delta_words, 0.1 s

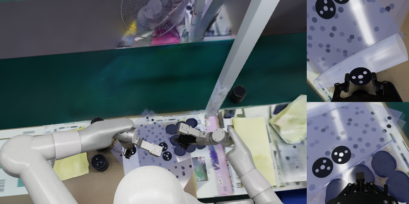R 90 1268 345, -73 67 15, 20 0 98, 0. L -125 1196 282, 1 100 0, -26 0 -96, 45. Camera 1293, -2 92 40, 100 2 0

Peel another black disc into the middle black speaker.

R right 1 down 2 near 1 tipaway 0 L left 24 up 7 away 8 ccw 2 close 6
